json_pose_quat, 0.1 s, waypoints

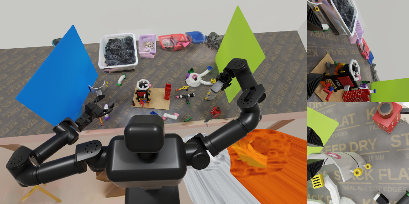R 503 -516 174, 18 -18 -97, 72 70 1, 23. L 409 250 204, 78 -58 -23, -62 -75 -24, 77. Camera -167 -34 1178, 49 0 -87, -3 -100 -1
{"right": {"position": [0.503, -0.516, 0.174], "rotation": [0.120, 0.387, 0.913, -0.047], "gripper": 0.023}, "left": {"position": [0.409, 0.250, 0.204], "rotation": [0.118, 0.709, -0.337, 0.608], "gripper": 0.077}}

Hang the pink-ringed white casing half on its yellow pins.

{"right": {"position": [0.508, -0.520, 0.158], "rotation": [0.119, 0.392, 0.911, -0.046], "gripper": 0.022}, "left": {"rotation": [0.117, 0.710, -0.336, 0.607]}}
